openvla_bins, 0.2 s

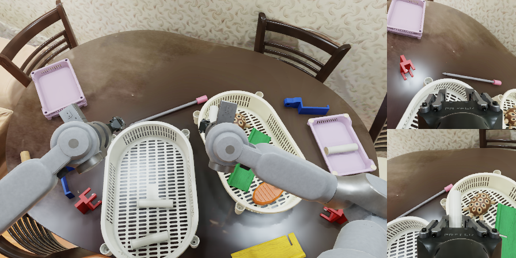R 58 -18 948, -3 -17 98, 98 21 7, 26. L -232 -9 922, 4 -15 99, 83 -54 -12, 39. Camera 1026, 0 -53 -85

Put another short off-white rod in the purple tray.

169 111 118 131 136 156 0 128 128 128 128 128 128 99
